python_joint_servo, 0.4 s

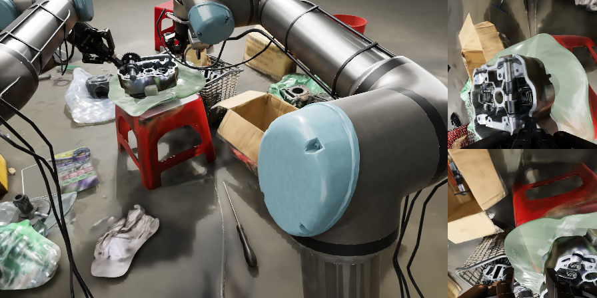R joints 116 -66 61 -114 -95 3, 656 132 416, 49 14 -86, -36 93 -5, 42. L joints 99 -63 61 -89 -133 -2, 686 360 375, 12 -67 -73, -12 72 -68, 0. Camera -123 -3 759, 75 4 -66, 5 -100 1
right.servo_j([2.023, -1.156, 1.057, -1.997, -1.659, 0.049])
right.gripper.move(0.042)
left.servo_j([1.719, -1.107, 1.068, -1.558, -2.326, -0.026])
left.gripper.move(0.000)

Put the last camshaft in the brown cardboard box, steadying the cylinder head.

right.servo_j([2.235, -0.904, 0.702, -1.929, -1.761, 0.292])
right.gripper.move(0.041)
left.servo_j([1.717, -1.106, 1.071, -1.554, -2.324, -0.028])
